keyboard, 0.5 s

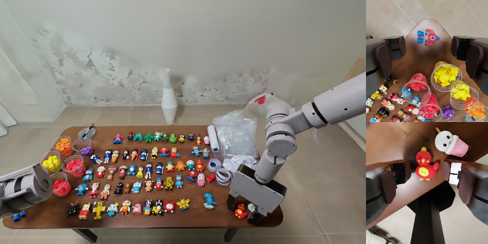R 242 787 280, 0 100 0, 79 0 -62, 74. L -703 667 295, -7 99 -7, -70 0 72, 100. Base. Camera 801, 0 68 73, 100 1 0

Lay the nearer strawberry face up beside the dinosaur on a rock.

R> a1 r25 x1
